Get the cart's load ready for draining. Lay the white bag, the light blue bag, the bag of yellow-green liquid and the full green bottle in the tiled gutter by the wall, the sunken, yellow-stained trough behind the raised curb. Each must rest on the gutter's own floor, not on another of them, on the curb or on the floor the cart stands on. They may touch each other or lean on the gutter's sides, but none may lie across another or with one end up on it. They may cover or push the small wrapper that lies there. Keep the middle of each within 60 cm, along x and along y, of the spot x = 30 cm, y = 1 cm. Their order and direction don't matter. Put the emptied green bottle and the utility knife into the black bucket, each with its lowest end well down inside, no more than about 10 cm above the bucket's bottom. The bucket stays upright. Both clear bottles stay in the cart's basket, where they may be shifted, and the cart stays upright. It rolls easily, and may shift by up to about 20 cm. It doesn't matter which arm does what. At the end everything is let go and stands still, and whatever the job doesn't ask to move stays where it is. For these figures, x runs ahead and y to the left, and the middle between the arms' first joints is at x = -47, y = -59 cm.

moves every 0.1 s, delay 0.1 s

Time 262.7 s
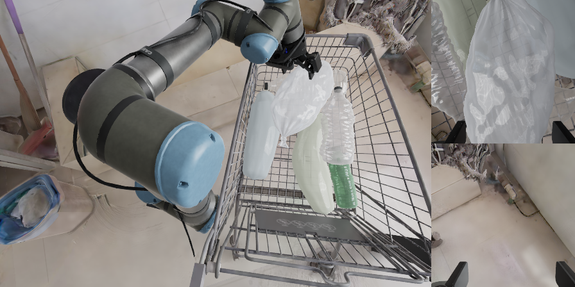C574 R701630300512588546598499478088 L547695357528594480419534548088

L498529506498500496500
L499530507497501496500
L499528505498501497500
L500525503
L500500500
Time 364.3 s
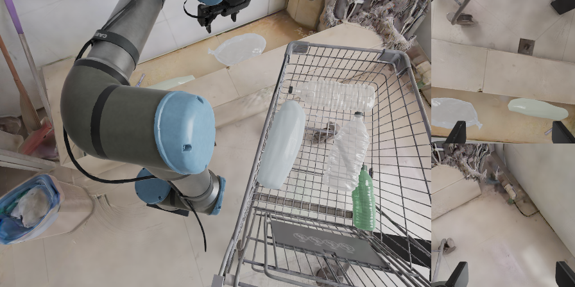C574 R701630300512588546598499478088 L489673392491600496417490445088

L543460456503476498500
L543459456503476498500
L543461455503477499500
L543462454503476499500
L542467451504475499500
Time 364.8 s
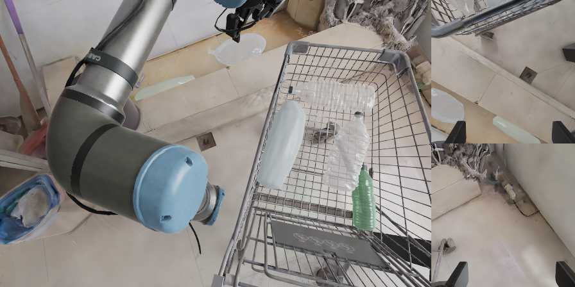C574 R701630300512588546598499478088 L509655371495600498443495418088

L541470448504473499500
L539478443506472501500
L537483441506470502500
L532494437508470503500
L529502435509469503500
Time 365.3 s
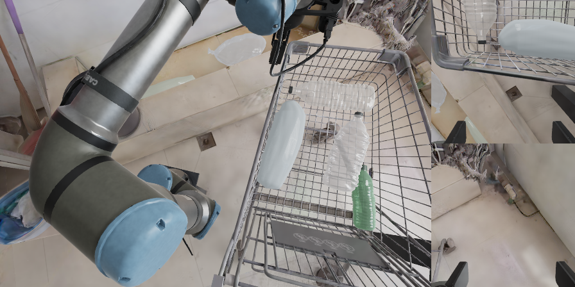C574 R701630300512588546598499478088 L526645344493600504486503401088

L523513434511470504500
L520520435512471504500
L514529436513473505500
L511534438513473505500
L508539440514474504500
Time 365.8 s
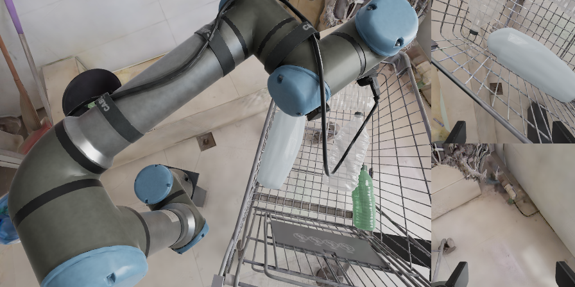C574 R701630300512588546598499478088 L535655314481597518531523408088

L507541441515475504500
L506542441516477504500
L505542441516477504500
L504544442517478503500
L504546443518478503500
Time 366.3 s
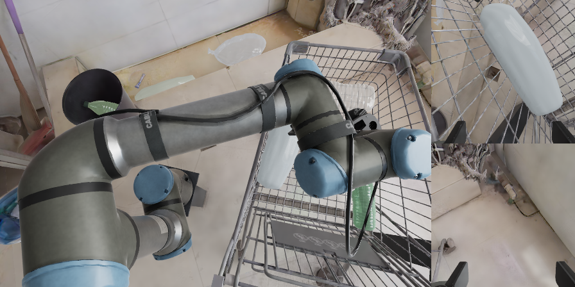C574 R701630300512588546598499478088 L537673287467589531560545434088

L501550453518482503500
L499552461517485504500
L497552476515490505500
L496551483513492506500
L493551495511496507500
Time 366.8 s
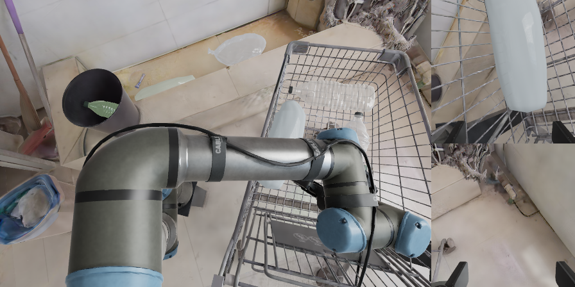C574 R701630300512588546598499478088 L537696271453577544569563463088

L492552499510497508500
L491550505509499508500
L491547506508500508500
L493536506506500506500
L495527504504500505500
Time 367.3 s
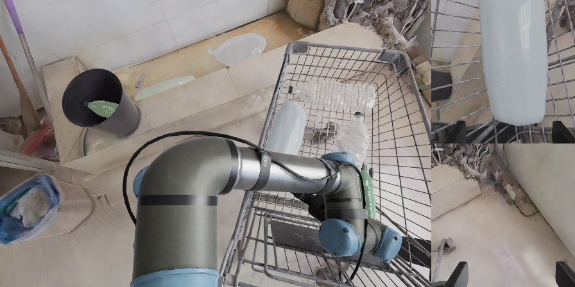C574 R701630300512588546598499478088 L534718272444564553561575474088

L497513502502500502500
L498506501
hold
hold
hold
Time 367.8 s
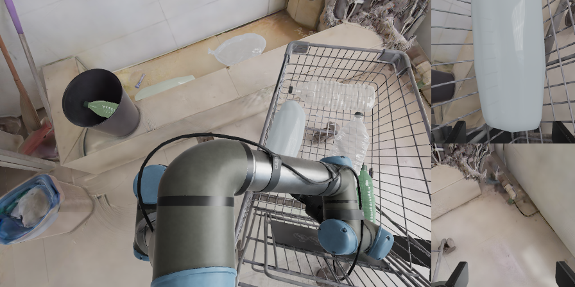C574 R701630300512588546598499478088 L533721272443562554560576476088

L496508504500499499500
L492516508500498498500
L488521511500497497500
L488521511500498497500
L490516509
L493511508
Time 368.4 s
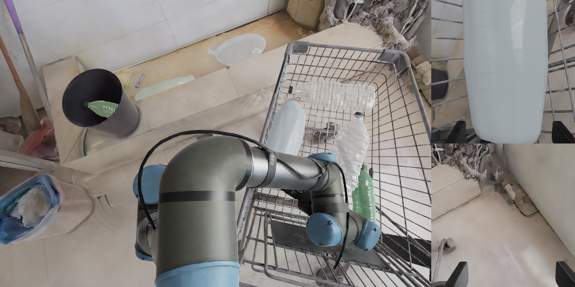C574 R701630300512588546598499478088 L528729276444564552564574478088

L493508507
L493508507
L493508506
L493508506
L493508506
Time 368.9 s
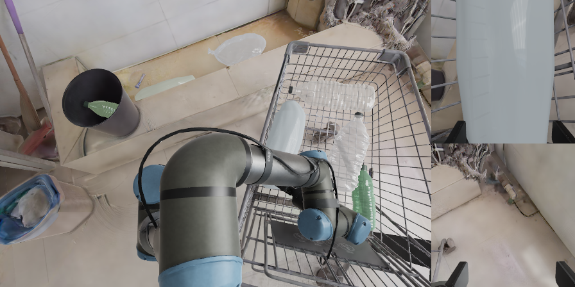C574 R701630300512588546598499478088 L526732279444564552564574478088

L493507506
L493505506
L492503505
L495501503
L498500501
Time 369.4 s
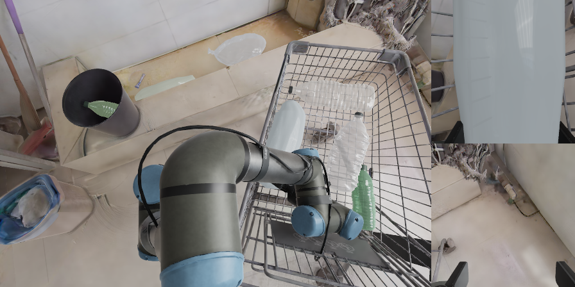C574 R701630300512588546598499478088 L523734281444564552564574478088

L500500501500500500460
L500500501500500500460
L500500501500500500460
L499500500500499500460
L499500500500499500460
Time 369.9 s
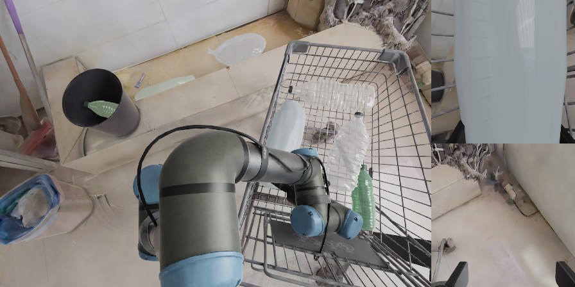C574 R701630300512588546598499478088 L523734281444564552564574478084

L499500500500499500460
L500500500500500501460
hold
hold
hold
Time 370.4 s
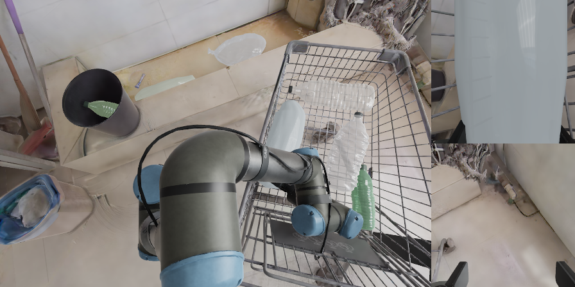C574 R701630300512588546598499478088 L523734281443564552563574478083

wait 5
L502495497497499501490
L505490495494498503490
L508480492490497505490
L510475492489497506460
L512468491486496506460
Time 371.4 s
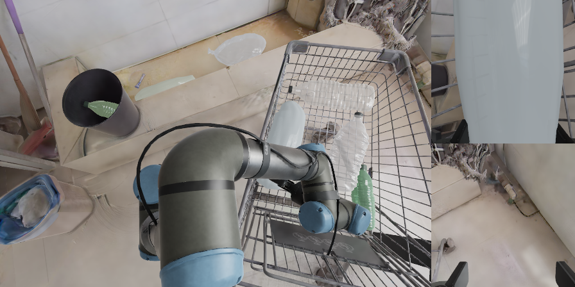C574 R701630300512588546598499478088 L525728279438565543560575472079

L514466492484495507460
L515462493483495507460
L515461494483495507460
L515461495483496506460
L515461497483495505460
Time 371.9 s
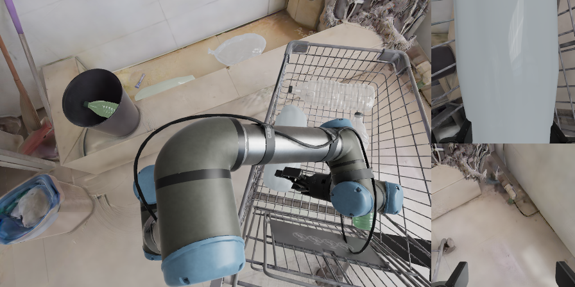C574 R701630300512588546598499478088 L531712276428566521554572457074

L515462499483496505490
L514462501482495505460
L514462503482496504460
L513463504482495503460
L500500500500500500460
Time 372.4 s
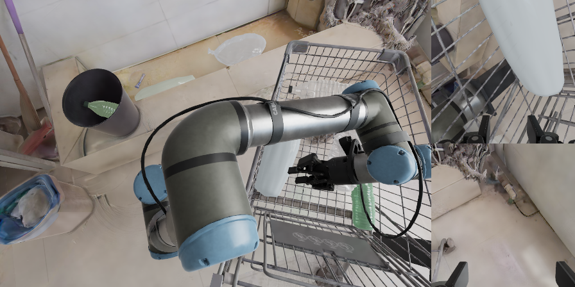C574 R701630300512588546598499478088 L538694276423563496553561442018

L500500500500500500475
L498502499502501500488
L505488502495499500500
hold
hold
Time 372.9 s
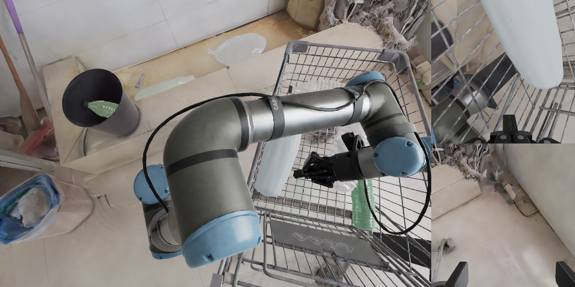C574 R701630300512588546598499478088 L538694276423564497553562442000

hold
hold
L498506498505500498540
L496512496511501496540
L493522493520502492540
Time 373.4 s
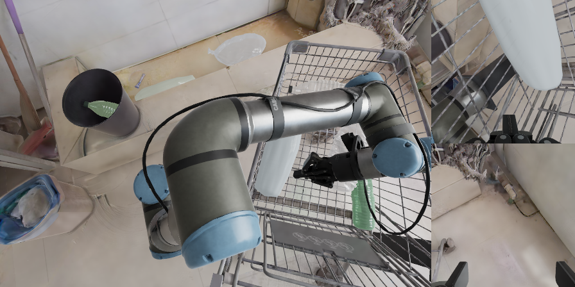C574 R701630300512588546598499478088 L537696276424565500555564446014

L492527491525502490540
L491534491527501488540
L490537493527501487540
L491539497523501489534
L492538499519501491520
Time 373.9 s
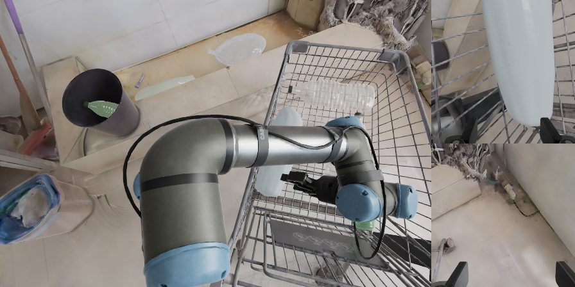C574 R701630300512588546598499478088 L533712272437572530566570472081

L494531502512501494507
L495524502508501496500
L497512502503501498500
L499505501
hold
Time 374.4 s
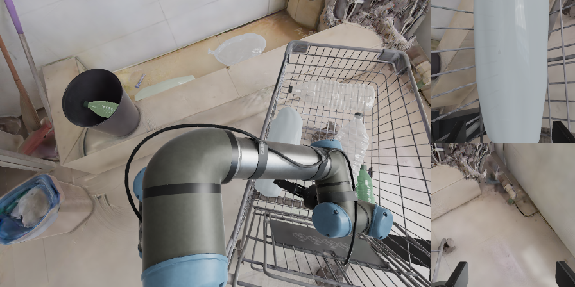C574 R701630300512588546598499478088 L531722273442571539570568479088

hold
hold
L497506502499497499500
L494512504497495498500
L491518506495494498500
L490519506494495498500
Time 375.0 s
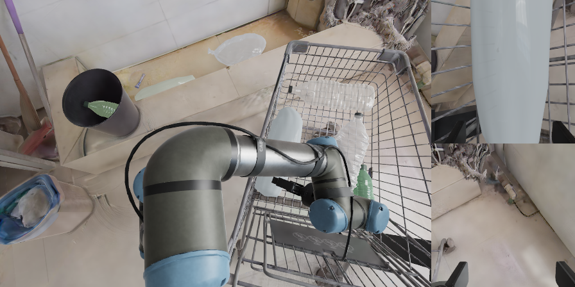C574 R701630300512588546598499478088 L529726275442574534572566480088

L491516505496496498500
L493512503498497499500
L494508503
L493509503
L492510503
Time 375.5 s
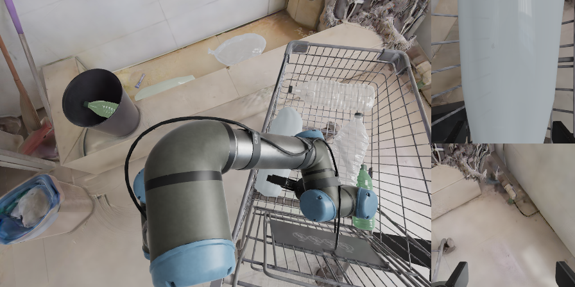C574 R701630300512588546598499478088 L526731276442576529574565481088

L493510503
L493510503
L492510503
L492510503
L493510504
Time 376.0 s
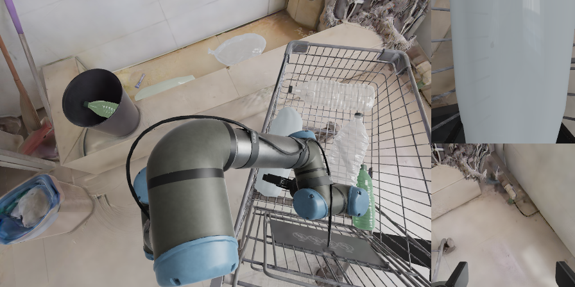C574 R701630300512588546598499478088 L523735278441576529574565481088

L496507502
L498504501
L500502500500500500460
L500501500500500500460
L500501500500500500460
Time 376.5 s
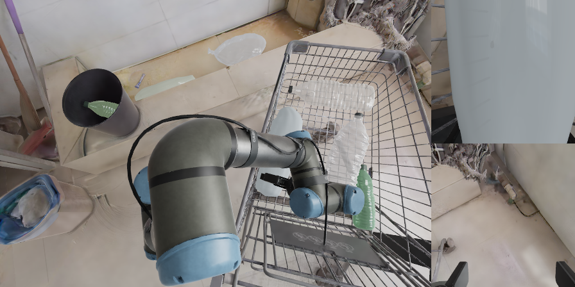C574 R701630300512588546598499478088 L522736279441576529574565481085

L499499499500500500460
L499500499500500500460
L499499499500500500460
L499500499500500500460
hold
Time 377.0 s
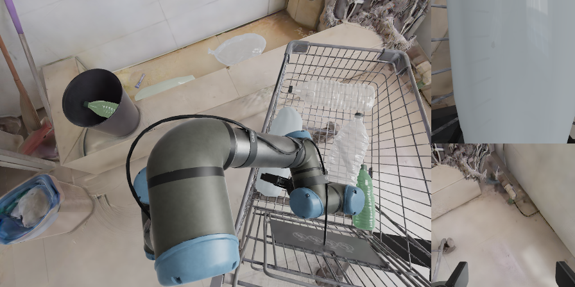C574 R701630300512588546598499478088 L522736279442576529574565481083

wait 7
L502496499498499503490
L503492499497498506490
L506486500495497510490
L508483501494497512490
L510479502491497512490
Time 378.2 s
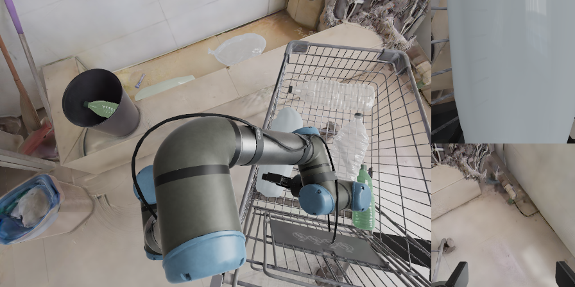C574 R701630300512588546598499478088 L523731278433570523567571480082

L511477503490497512490
L511475504488497511490
L512473506487497510490
L511471508486497508490
L511469510485498507490
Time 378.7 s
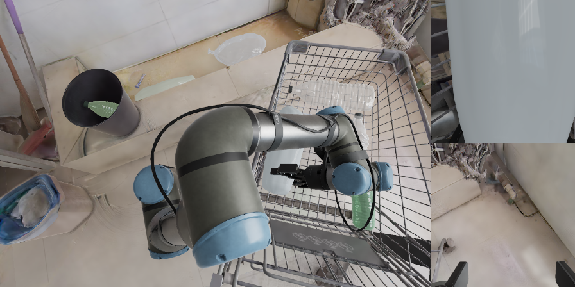C574 R701630300512588546598499478088 L528719279421560507556577468082

L510469513484498505490
L510469514483497503490
L509469516484496501490
L509469517484496501490
L508470519484496500490
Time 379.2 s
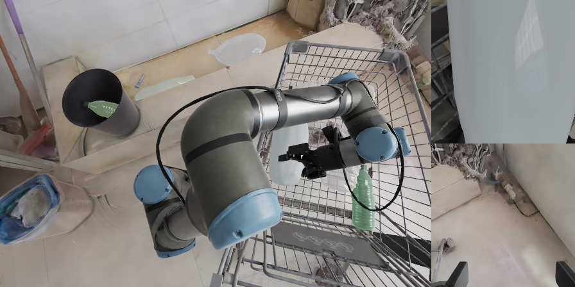C574 R701630300512588546598499478088 L532705286418555488554569452082

L508471521484495499490
L508473522484495498490
L508474523484494497490
L507476523484494497490
L507477524485493497490
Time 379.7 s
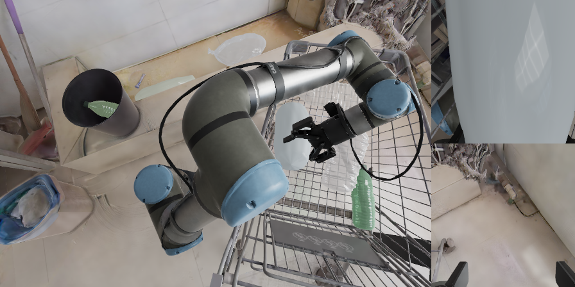C574 R701630300512588546598499478088 L535692295421552467560554441082

L508477526485494497490
L508477528486494496490
L508477530487494494490
L509478531488494494490
L509480533490494493490
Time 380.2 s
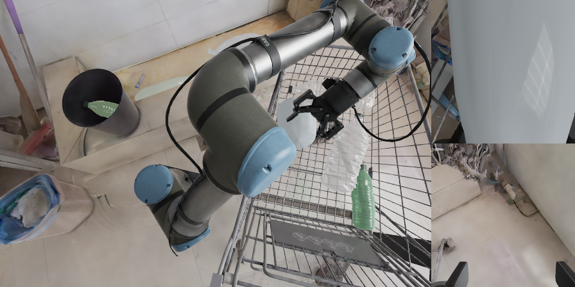C574 R701630300512588546598499478088 L538681308429548448570535437082

L509482534491494492490
L508484536493494491490
L508485537494495491490
L508488537495495492490
L508490538495495492490
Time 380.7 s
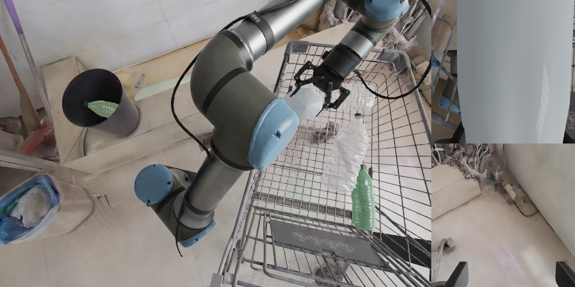C574 R701630300512588546598499478088 L542673323441550437578519441081

L508492538495495493490
L507494538495495494490
L506497534495496495490
L505499531496497495490
L504500525497499496490
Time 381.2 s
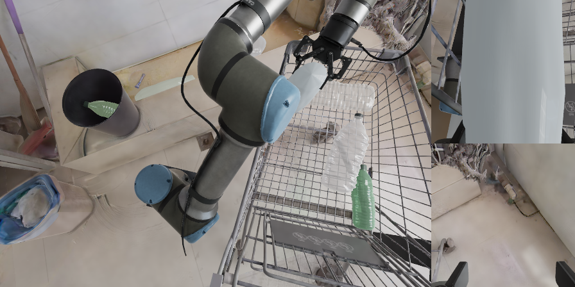C574 R701630300512588546598499478088 L545669339450549429584507446080

L503501520498499497490
L502502511
L501502506
L500502502
L500502502
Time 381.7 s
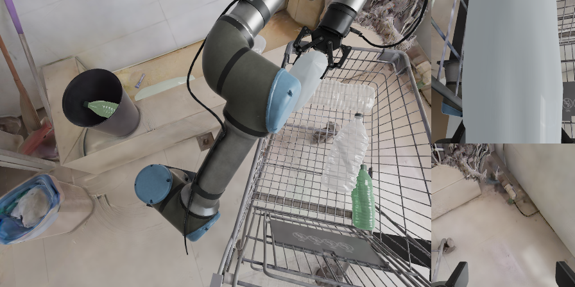C574 R701630300512588546598499478088 L546669344452549428584504446080

L500502502
L500502502
L500502502
L500502502
L500502502
L500502502
L500502502
L500502502
L500502502
L501501501
hold
L502497500500498500490
L502494499500496500490
L503486498500492500490
L504480497500490500490
L505469495500487500490
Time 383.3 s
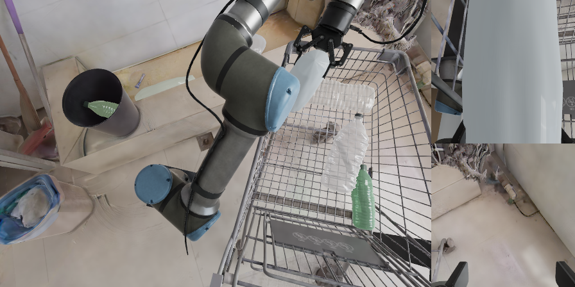C574 R701630300512588546598499478088 L547665343458549424589504454080

L506464494501485500490
L506458494501483499490
L506455494501482499490
L505453494500481499490
L505453494500481500490
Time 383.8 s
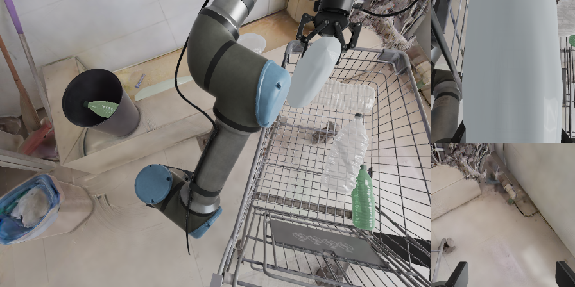C574 R701630300512588546598499478088 L550647340480549415598503479080

L504456495500482500490
L503459496501483500490
L501466497501486500490
L500472498500489500490
L500481499500492500490
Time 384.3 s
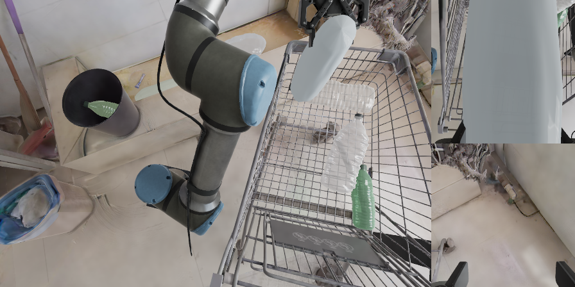C574 R701630300512588546598499478088 L552631338501549413600504504080

L500485499500494499490
L500491499501497499490
L500495500
L499498500
L499498500
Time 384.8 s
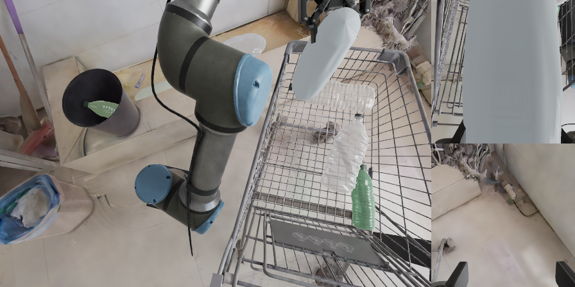C574 R701630300512588546598499478088 L552627338506550413600503509079

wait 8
L500499500500499500490
L500495500500497500490
L501491499500495500490
L501483499500492500490
L500476499499489500490
L498464499499483501490
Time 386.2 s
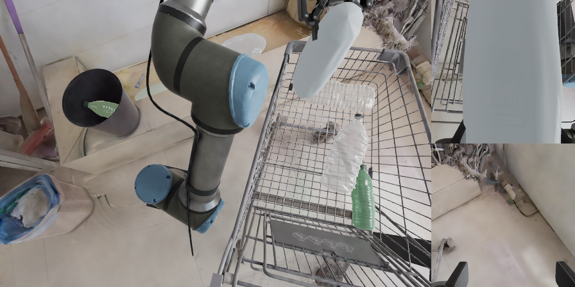C574 R701630300512588546598499478088 L552621338514550415598503518079

L496456499499478501490
L489444501500469500490
L483438504500464500490
L463443515500454500490
L447453523500449500490
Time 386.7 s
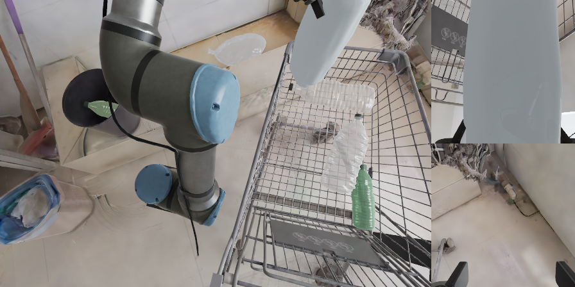C574 R701630300512588546598499478088 L545596339554550432577504563079

L427483533500451499490
L421506537501458499490
L419533541500468500490
L422541540500473500490
L425551539500479500490
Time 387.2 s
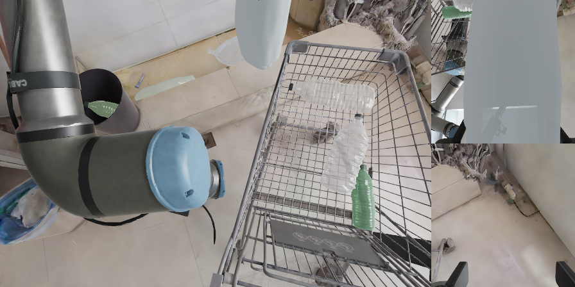C574 R701630300512588546598499478088 L510599356584549478524503597079

L426554538500482500490
L428557537500486500490
L430559537500488500490
L431562537500489500490
L432564537500490500490
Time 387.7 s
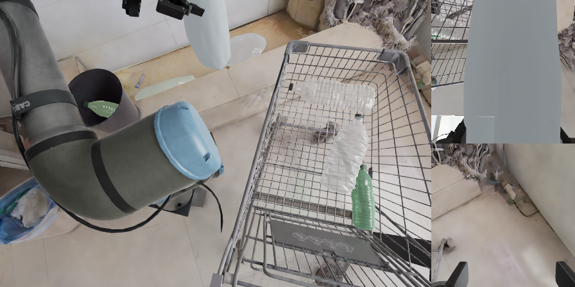C574 R701630300512588546598499478088 L476625373587550499500503600079

L433565537500492499490
L434565537500493499490
L434566536499494499490
L434567535499494500490
L435568535500495500490
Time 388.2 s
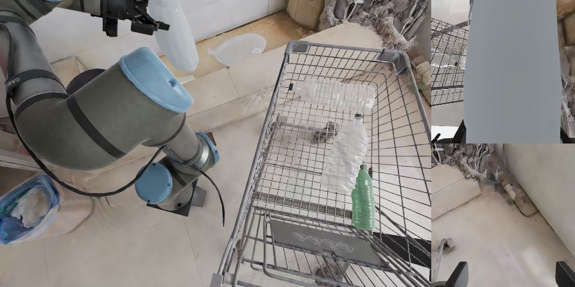C574 R701630300512588546598499478088 L446655390587549509488503599079

L435567536500496500490
L435566537500497500490
L434565538500497500490
L434566537
L434566537500498499490
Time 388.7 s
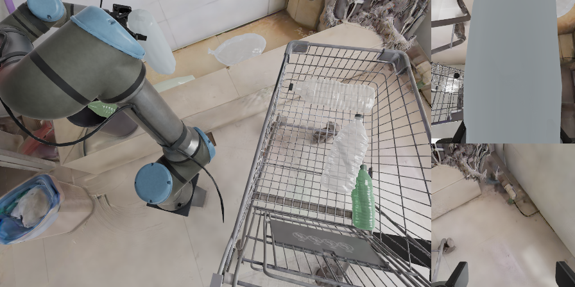C574 R701630300512588546598499478088 L416685407586549514483503598079

L435566537
L436567537
L438568536
L439570535
L444569533499501500490
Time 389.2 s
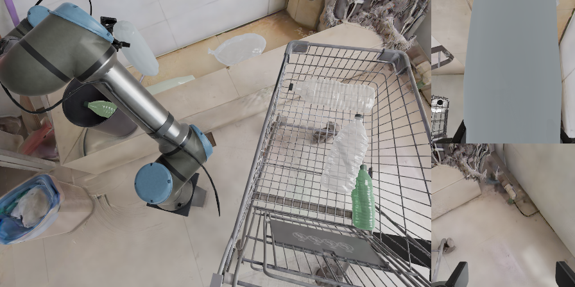C574 R701630300512588546598499478088 L386715424586549515482503598079

L449569531
L458565526500502500490
L464563522500502500490
L474556516500503499490
L480551512
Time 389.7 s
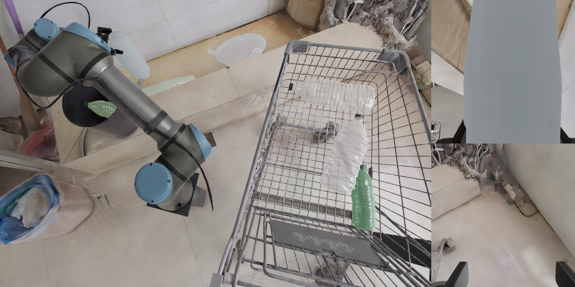C574 R701630300512588546598499478088 L366743436586549512485503599079

L489541507500502499490
L494534505
L499524502499502500490
L501518501
L501510500
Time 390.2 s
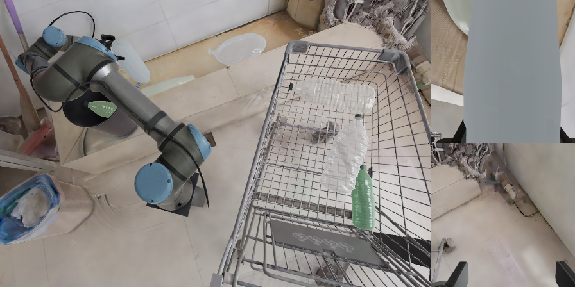C574 R701630300512588546598499478088 L363757439586549510487503599079

L501507500
L501504500
L501504500
L502503500
L501503500
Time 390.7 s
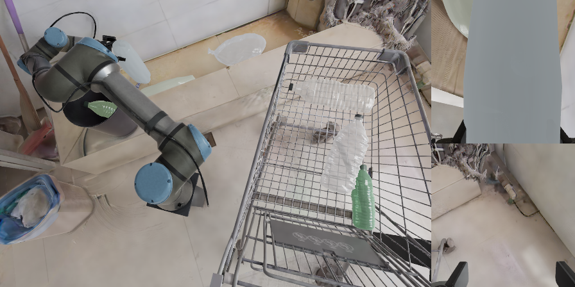C574 R701630300512588546598499478088 L363758439587549509487503599079

L501502500
hold
hold
hold
L500506500500498500490
L500512500500495500490
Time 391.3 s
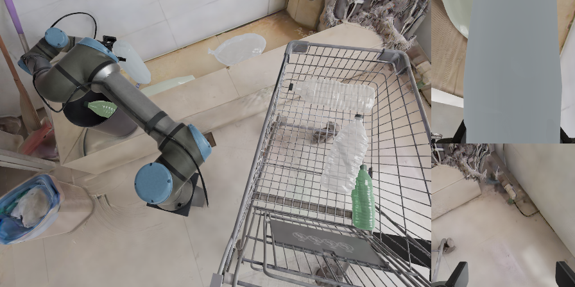C574 R701630300512588546598499478088 L363759439587549510487503599079

L502517502500493500490
L502515504501493500490
L508509509501496500490
L513504513
L517500517
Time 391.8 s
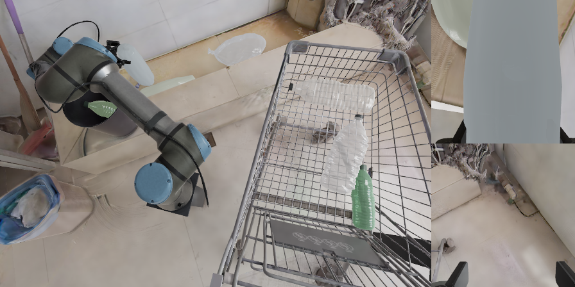C574 R701630300512588546598499478088 L366766441586549517479503598079

L518501517
L518502516
L518503516
L518503516
L518503517
